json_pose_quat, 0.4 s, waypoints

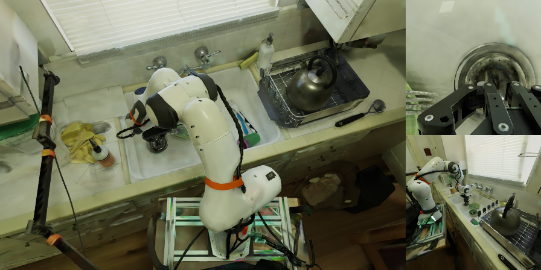R 405 345 -169, -28 -8 -96, -38 92 4, 14. Camera -174 107 1075, 45 0 -89, 0 -100 0
{"arm": {"position": [0.405, 0.345, -0.169], "rotation": [0.146, 0.194, -0.970, 0.011], "gripper": 0.014}}

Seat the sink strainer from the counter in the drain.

{"arm": {"position": [0.406, 0.346, -0.184], "rotation": [0.143, 0.195, -0.970, 0.010], "gripper": 0.000}}
